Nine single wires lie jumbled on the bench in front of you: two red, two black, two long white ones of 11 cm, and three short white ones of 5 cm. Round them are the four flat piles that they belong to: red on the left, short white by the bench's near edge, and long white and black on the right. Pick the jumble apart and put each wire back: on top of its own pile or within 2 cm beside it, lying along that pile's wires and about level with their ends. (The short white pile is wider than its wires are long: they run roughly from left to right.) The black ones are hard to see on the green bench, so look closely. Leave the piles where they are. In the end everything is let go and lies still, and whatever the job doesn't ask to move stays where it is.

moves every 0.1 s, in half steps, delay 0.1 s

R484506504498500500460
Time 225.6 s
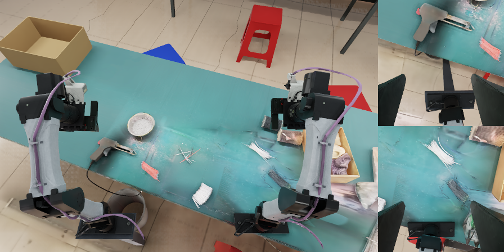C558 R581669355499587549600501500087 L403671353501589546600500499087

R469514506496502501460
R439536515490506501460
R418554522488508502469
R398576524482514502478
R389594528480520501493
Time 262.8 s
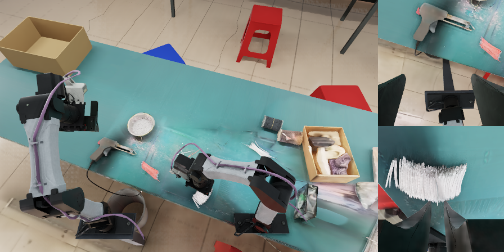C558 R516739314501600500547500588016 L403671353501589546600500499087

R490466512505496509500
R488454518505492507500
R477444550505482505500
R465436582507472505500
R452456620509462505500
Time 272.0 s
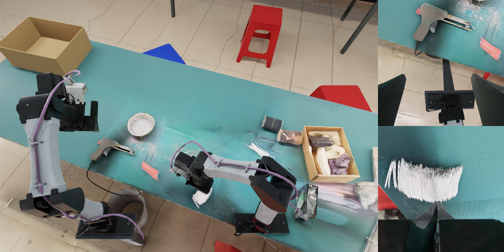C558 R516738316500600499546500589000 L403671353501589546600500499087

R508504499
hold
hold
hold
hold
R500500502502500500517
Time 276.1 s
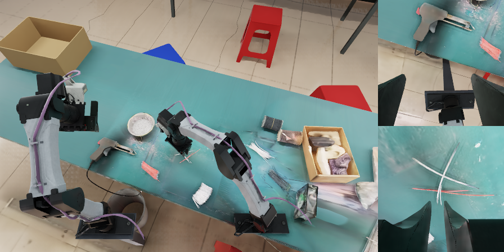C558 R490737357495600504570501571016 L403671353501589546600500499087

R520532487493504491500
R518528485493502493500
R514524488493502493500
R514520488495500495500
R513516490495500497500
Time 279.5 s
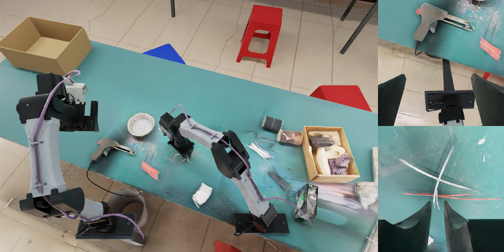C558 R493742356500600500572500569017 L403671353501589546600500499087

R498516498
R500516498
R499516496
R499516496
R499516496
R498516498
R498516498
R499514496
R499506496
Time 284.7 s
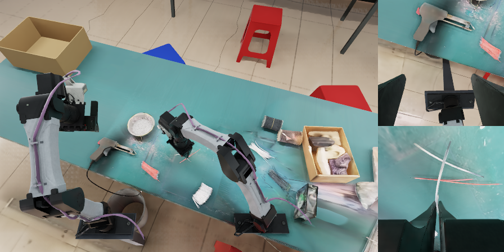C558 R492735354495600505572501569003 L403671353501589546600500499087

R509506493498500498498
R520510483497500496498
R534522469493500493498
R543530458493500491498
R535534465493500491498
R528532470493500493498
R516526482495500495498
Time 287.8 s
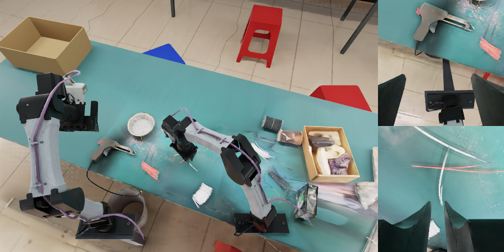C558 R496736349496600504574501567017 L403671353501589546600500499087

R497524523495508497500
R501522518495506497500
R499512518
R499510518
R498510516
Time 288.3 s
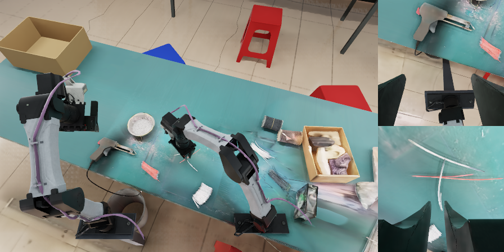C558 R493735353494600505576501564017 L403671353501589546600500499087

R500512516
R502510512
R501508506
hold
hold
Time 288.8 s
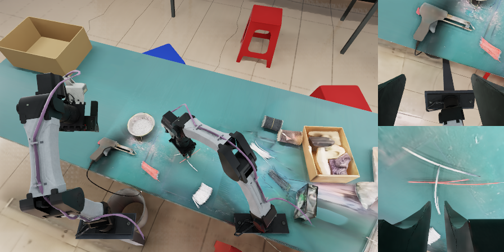C558 R494737355495600505578501563017 L403671353501589546600500499087

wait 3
R501510494498502498500
R502518488497506496500
R506530483495508493500
R511540478490508489500
R513544478490506489500
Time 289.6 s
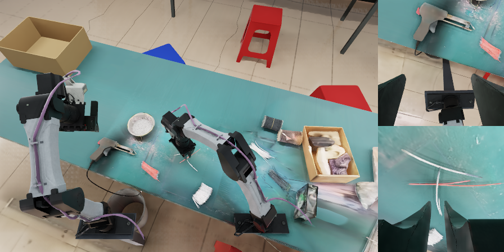C558 R494738354496600504580501561017 L403671353501589546600500499087

R513542480490502489500
R514528482493500493500
R512522482495500493500
R510516484497500494500
R510516484497500494500
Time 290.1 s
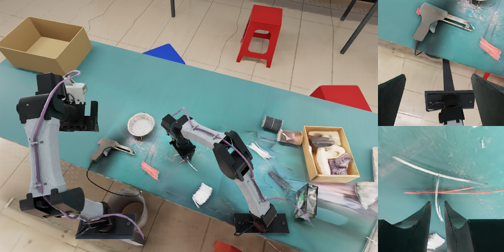C558 R494743353499600500581501559017 L403671353501589546600500499087

R512516484497498494500
R512516484497498494500
R507512489
R501504494
hold
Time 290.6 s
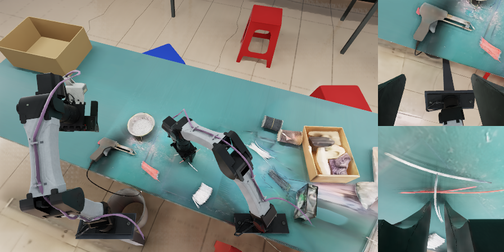C558 R496744352501600499581500558017 L403671353501589546600500499087

hold
hold
R499502496500498500483
R499504496498500500483
R499502496498500500494
R499502494
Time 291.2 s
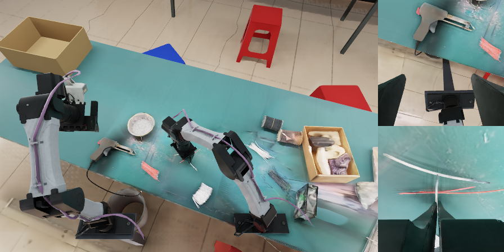C558 R496744352502600500581499559001 L403671353501589546600500499087

R497496496498500502500
R496488499501500504500
R492468501505500509500
R488450504508500513500
R497440508510500515500
R506430515512500516500
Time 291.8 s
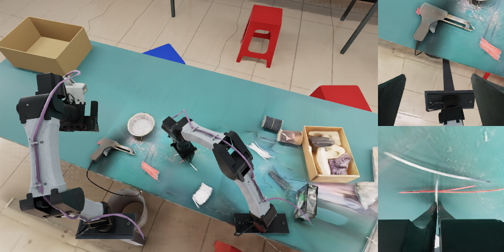C558 R496744352501600500581499559001 L403671353501589546600500499087

R506438515510500515500
R504450516508500511500
R502466514505498509500
R504470512505498507500
R504470512505498507500
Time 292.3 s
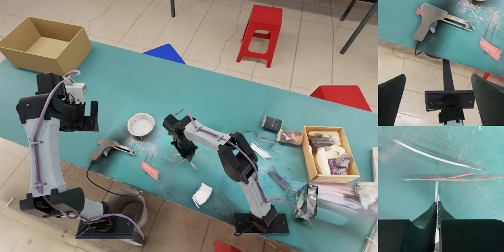C558 R496739352497600503581500559001 L403671353501589546600500499087

R502470514505500507500
R500470512505500507500
R499480508
R499490504
hold
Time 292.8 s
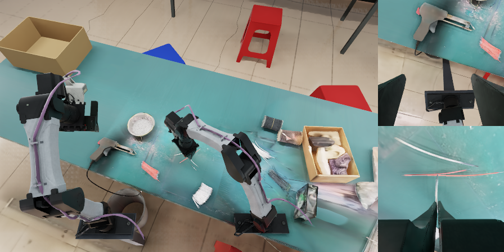C558 R496736353494600505581502559001 L403671353501589546600500499087

hold
hold
R513494504
R527488506500498500500
R562484511500496498500
R588482512497494496500
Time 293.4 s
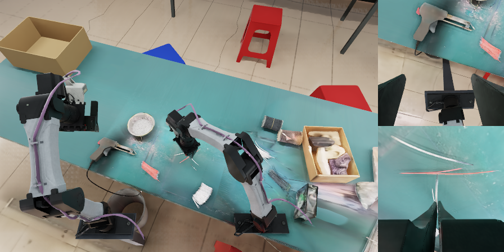C558 R499734354494600505581502559001 L403671353501589546600500499087

R618486518497490494500
R636490519495486495500
R646496520495484495500
R646500520495482495500
R644504518495480495500
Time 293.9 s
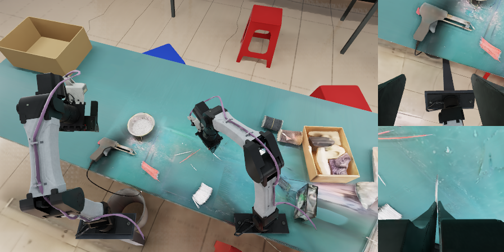C558 R525730360495600504580501560001 L403671353501589546600500499087

R642508518495478495499
R642514518493476495500
R642518518493476495500
R635526515493476495500
R625530513493476495500
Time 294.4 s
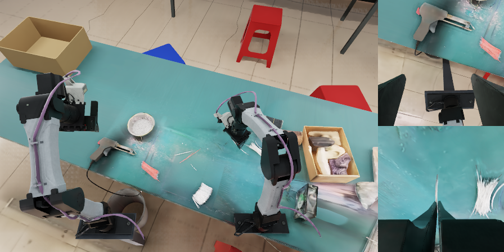C558 R556731365497600502577501564001 L403671353501589546600500499087

R605536512495478495500
R588542508493480495500
R565548501489484495500
R548554495487486496500
R531554492487490496500
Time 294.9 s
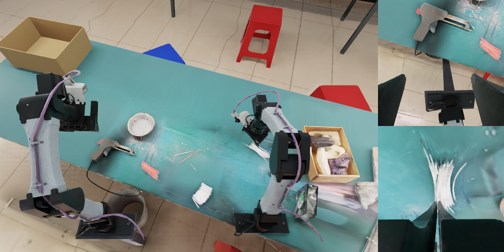C558 R575733369498600504572498569001 L403671353501589546600500499087

R521550489487492496500
R514542488487494496500
R510538486487496496500
R508536485487498496500
R506534485487498496500
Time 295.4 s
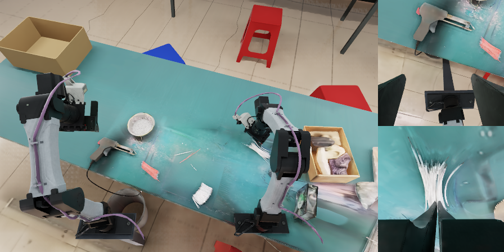C558 R579736370499600504569498573001 L403671353501589546600500499087

R506534483488500498500
R506534483488500498500
R506532483488500498500
R504526487490500497500
R503514494
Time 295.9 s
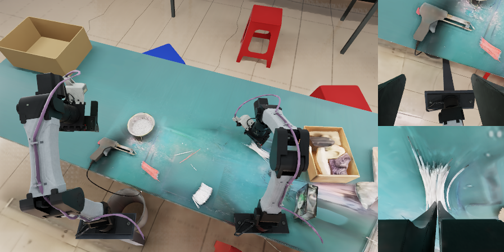C558 R579740369499600500568501573001 L403671353501589546600500499087

R502504498
hold
hold
hold
R498500500500500500517
R498500500500500500517
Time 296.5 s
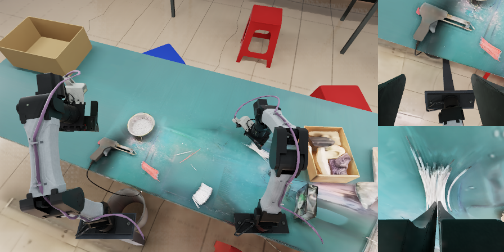C558 R579741368500600499568501573001 L403671353501589546600500499087

R498488502504500499513
R499478506508500501500
R488466504508500501500
R478456499508502501500
R449440493508504501500
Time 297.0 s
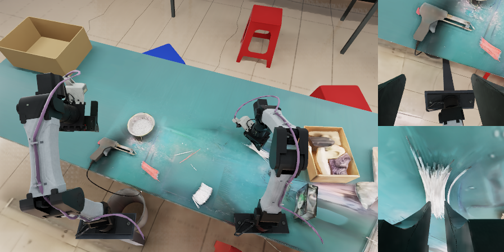C558 R579740368500600499568501573017 L403671353501589546600500499087

R417428485510504503500
R378430481513506504500
R357436474513510504500
R345452461509514507500
R343464457507518507500
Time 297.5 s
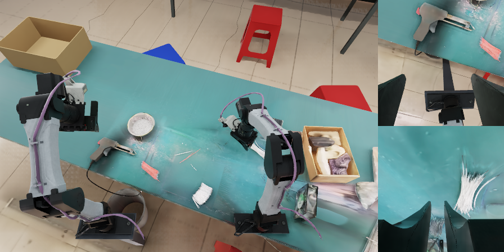C558 R560732364500600500566500575017 L403671353501589546600500499087

R344472455507520509500
R342476455507520509500
R339482460508522511500
R335488464508522511500
R346502465505522509500
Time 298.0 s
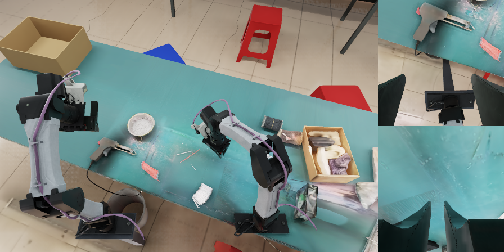C558 R529731354499600502568499574017 L403671353501589546600500499087

R356512468503520510500
R380512478505518509500
R401510488506516511500
R431504496505514509500
R449498499505512509500
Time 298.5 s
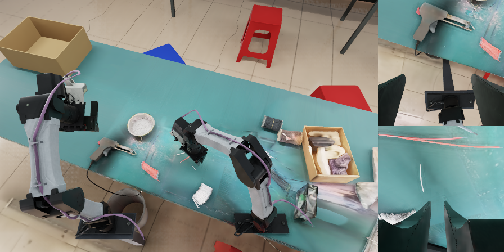C558 R506737347498600502572500570017 L403671353501589546600500499087

R462492505505508507500
R471486506505506507500
R473486506505504507500
R475484506505502507500
R475484506503502508500
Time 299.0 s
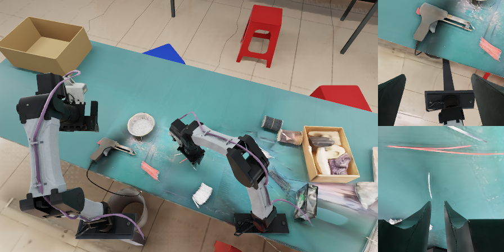C558 R504738346498600503574500567017 L403671353501589546600500499087

R475484506503502508500
R478488505503502506500
R488494502
R494498499
hold
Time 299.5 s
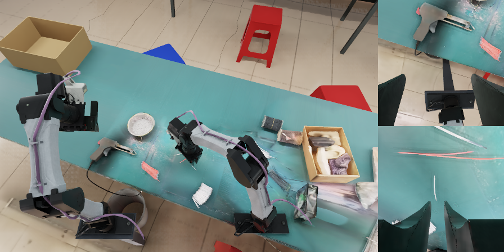C558 R501736347495600505575500566017 L403671353501589546600500499087

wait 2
R501508496498498498500
R501518490495496497500
R502530486493496493500
R506540483493496491500
R508538487493498493500
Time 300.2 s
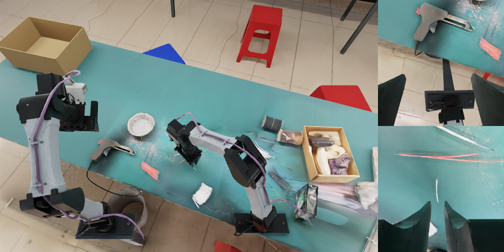C558 R501739346497600503574500567017 L403671353501589546600500499087

R510532488493498493500
R512524488493500493500
R513520490495500495500
R511512490
R511508492
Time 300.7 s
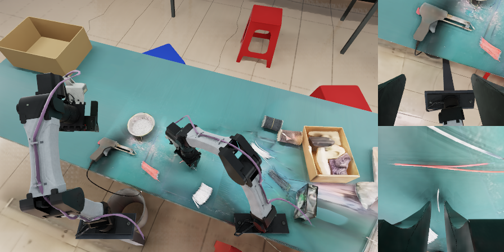C558 R501744345500600500574500567017 L403671353501589546600500499087

R511508492
R511508492
R511508490
R511508490
R509504493
R507502495
R507504495
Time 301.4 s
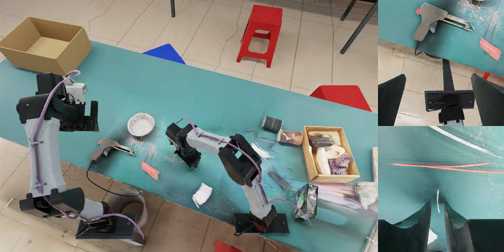C558 R501744345500600500574500567017 L403671353501589546600500499087

R507504495498500498483
R507504495498500498483
R505504493498500498494
R505504493
R503496495498500500500
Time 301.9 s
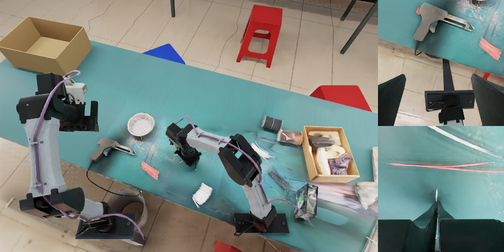C558 R502744345501600500574499567000 L403671353501589546600500499087

R501488496500500502500
R496470501505500507500
R492450503508500513500
R493440495510500515500
R490434487512500516500
R492448489510500513500
R493466493507500509500
R496478499505500505500
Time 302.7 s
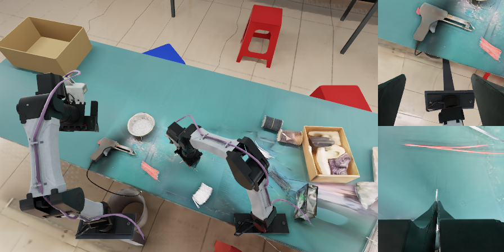C558 R501738343495600504574501567000 L403671353501589546600500499087

R498480500
R496480501505500505500
R496478501505500505500
R496482501
R498486502
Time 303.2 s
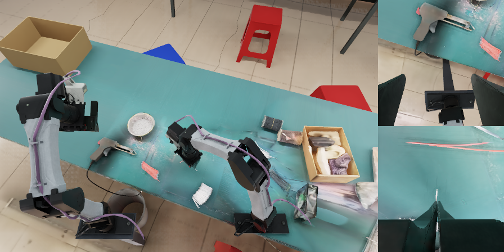C558 R501737343494600505574501567000 L403671353501589546600500499087

R500494502
hold
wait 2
R507492489500496498500
R511482478497492496500
R525474448497482494500
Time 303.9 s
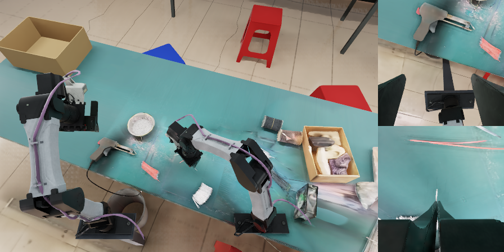C558 R501735342493600506574501568000 L403671353501589546600500499087

R536470424495474495500
R547482401495466491500
R550494394493462491500
R547516405492466489500
R542530421494470489500
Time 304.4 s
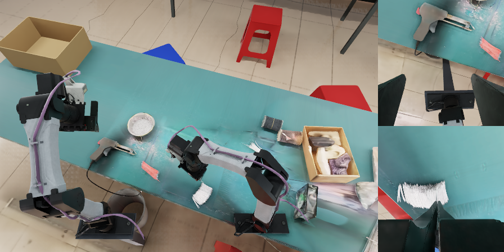C558 R507731327495600504563500578000 L403671353501589546600500499087

R531538447495476491500
R518538467497480494500
R510530484497484496500
R507524491497488496500
R503516495500490498500
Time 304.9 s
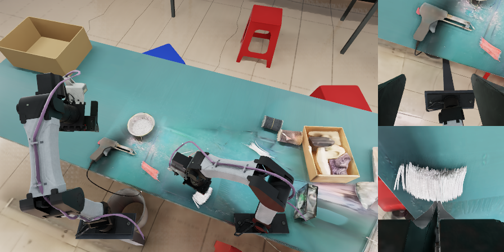C558 R513737315500600500551500586000 L403671353501589546600500499087

R503514495497492496500
R504510497497492496500
R502508500499494496500
R502508500499494496500
R502508500497496496500
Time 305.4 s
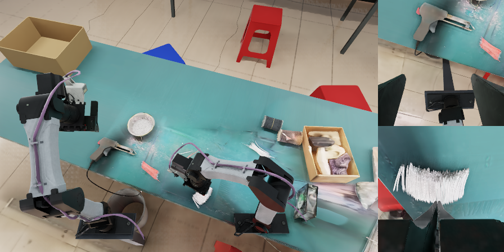C558 R513738314500600500549500587000 L403671353501589546600500499087

R502508500
R502508500
R502508500
R502504500
R500502502
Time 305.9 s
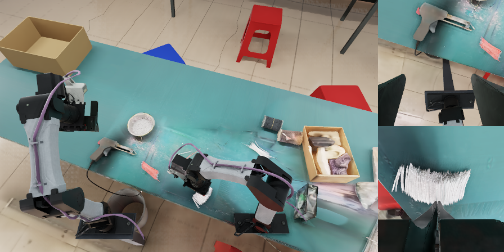C558 R514739314501600499547500588000 L403671353501589546600500499087

hold
hold
hold
hold
hold
R498498500500500502517
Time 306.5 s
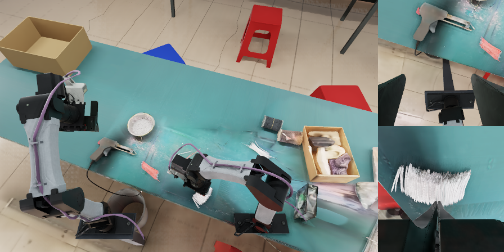C558 R514739314502600499547500588000 L403671353501589546600500499087

R498498500500500502517
R494486503503500506513
R491476505506500511500
R488464512505494509500
R483452521505488509500
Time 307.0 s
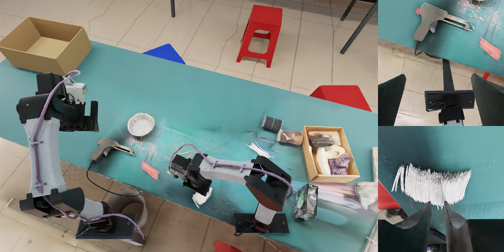C558 R513739314501600499547500588017 L403671353501589546600500499087

R465442551507474509500
R450436578507464509500
R435452610507452505500
R431472629506442501500
R429494639506434499500
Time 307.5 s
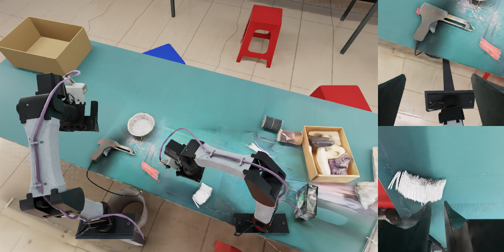C558 R504729328497600502531499595017 L403671353501589546600500499087

R429502641508430499500
R434512632508430501500
R439520624508434499500
R455524597506444499500
R464528578506452499500
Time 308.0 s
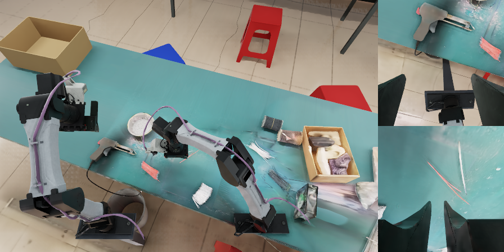C558 R490733354496600503493497600017 L403671353501589546600500499087

R480520547504466499500
R486514530502476500500
R492504517502486500500
R493498511502492500500
R497496506
